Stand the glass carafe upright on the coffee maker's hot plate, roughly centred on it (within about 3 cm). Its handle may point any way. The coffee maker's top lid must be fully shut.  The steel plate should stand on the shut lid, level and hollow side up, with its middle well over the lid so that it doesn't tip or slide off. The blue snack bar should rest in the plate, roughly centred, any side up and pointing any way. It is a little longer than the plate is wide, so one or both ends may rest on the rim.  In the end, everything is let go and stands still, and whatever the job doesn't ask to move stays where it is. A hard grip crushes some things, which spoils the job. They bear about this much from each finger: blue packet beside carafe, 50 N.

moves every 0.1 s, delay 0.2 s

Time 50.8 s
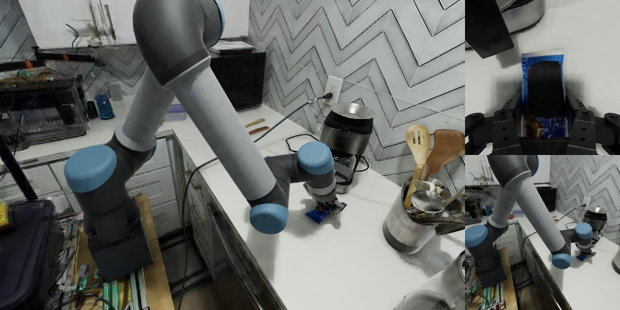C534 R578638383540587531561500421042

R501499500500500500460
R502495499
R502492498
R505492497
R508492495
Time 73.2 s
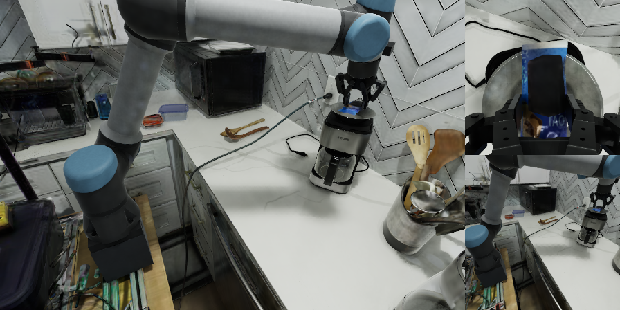C534 R597567423524594526574500433041

R500504501
R500502500
hold
hold
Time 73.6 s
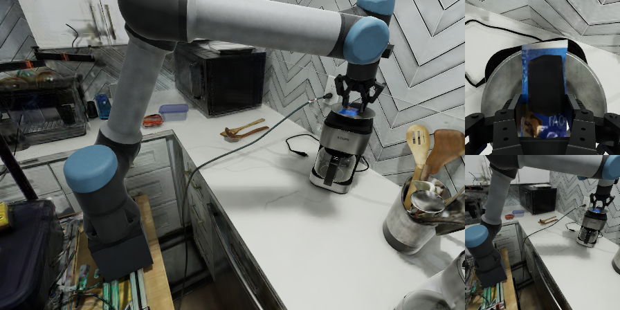C534 R597568424523594526574500433041

hold
R500499500500500500525
R500499500500500500525
R500499500500500500525
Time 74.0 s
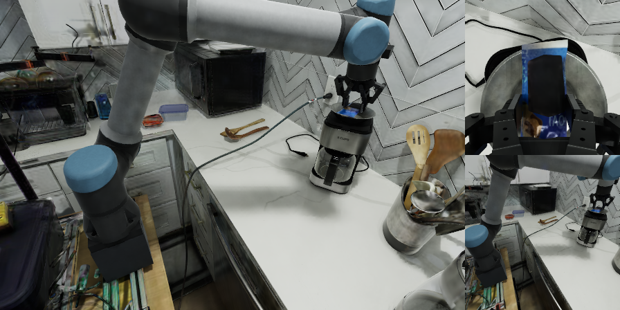C534 R597569424523594526574500433041

R500498500500500500525
R499493498500500500522
R497487497500500500506
R496482495
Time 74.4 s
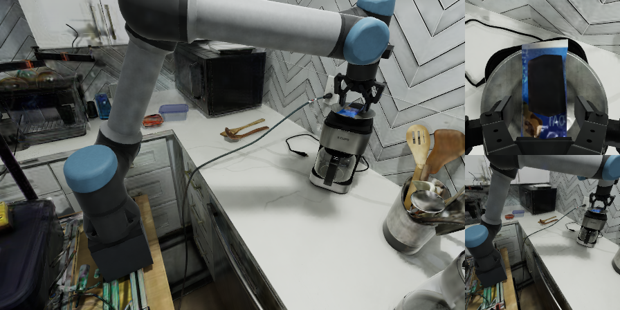C534 R597569424523594526574501433063

R495477494
R495474493
R494472493
R495476495
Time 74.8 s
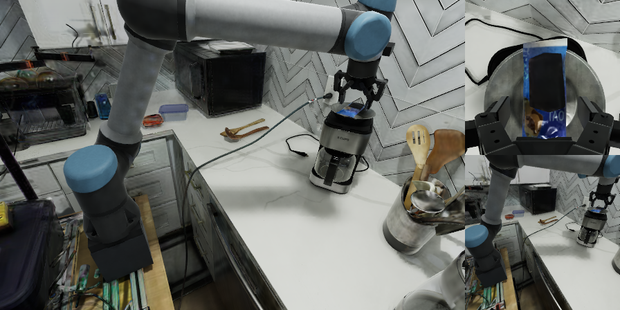C534 R596566423522594526574501433066

R495476495
R495475494
R495473494
R495472493
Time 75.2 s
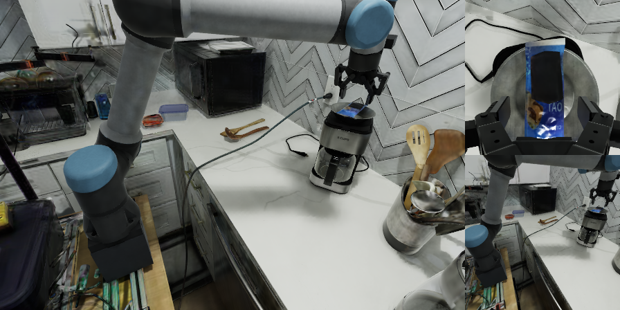C534 R595562422522594525574501433066

R494471493
R494471493
R495475494
R496480496
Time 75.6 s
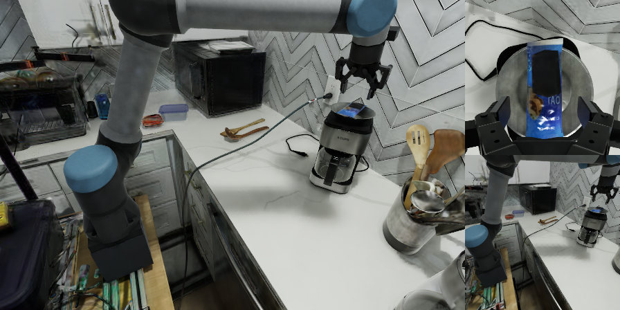C534 R594557420522594526574501433066

R497485497
R498489498
R499491499
R499493499
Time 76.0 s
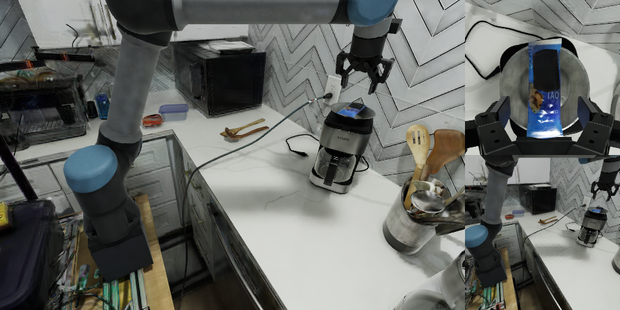C534 R593553419522594526574501433066

R500496499
hold
hold
hold
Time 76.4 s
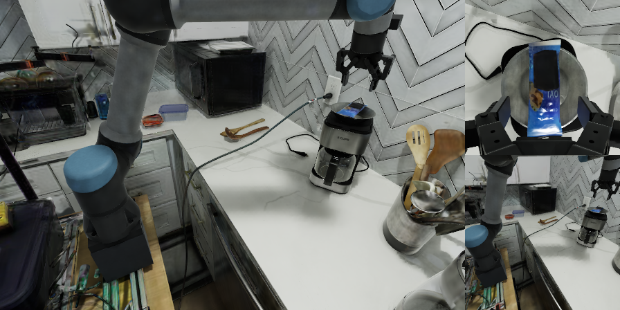C534 R592551419522594526574501433066

hold
R501502501
R500502501
R500502501
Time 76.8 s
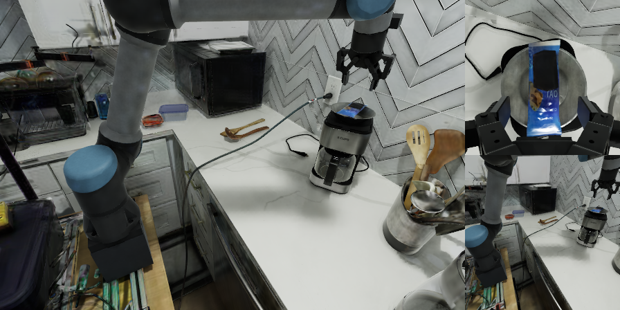C534 R593550419523594526574500433066

R500502501
R500502501
R500502501
R500502500
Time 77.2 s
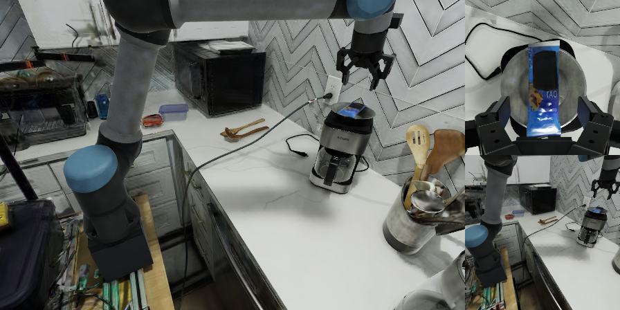C534 R593550419523594526574500433066

hold
hold
hold
hold
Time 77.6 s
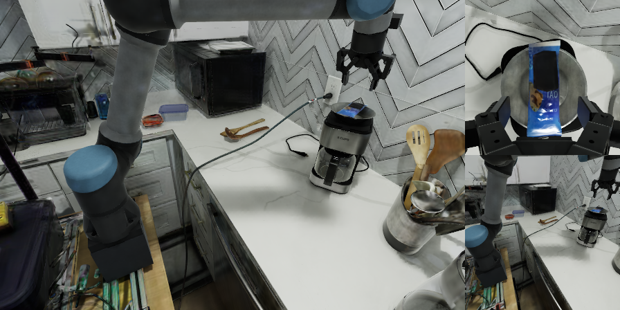C534 R593551419523594526574500433066

done
